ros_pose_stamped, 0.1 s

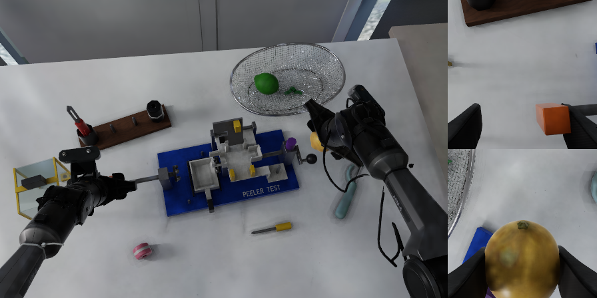R 427 -239 150, 32 -5 -94, -78 -57 -24, 51. L 371 253 99, 47 2 -88, 5 -100 0, 66. Camera 84 9 893, 41 -3 -91, -7 -100 0
right_pose: {position: {x: 0.4268, y: -0.2391, z: 0.1496}, orientation: {x: -0.873, y: 0.459, z: -0.158, w: 0.052}}
right_gripper: {position: 0.0511}
left_pose: {position: {x: 0.3712, y: 0.2533, z: 0.0992}, orientation: {x: -0.970, y: -0.024, z: -0.241, w: 0.006}}
left_gripper: {position: 0.0657}

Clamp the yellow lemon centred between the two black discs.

right_pose: {position: {x: 0.4076, y: -0.2079, z: 0.1700}, orientation: {x: -0.935, y: 0.284, z: -0.213, w: 0.017}}
right_gripper: {position: 0.0451}
left_pose: {position: {x: 0.3712, y: 0.2535, z: 0.0992}, orientation: {x: -0.970, y: -0.024, z: -0.241, w: 0.006}}
left_gripper: {position: 0.0649}
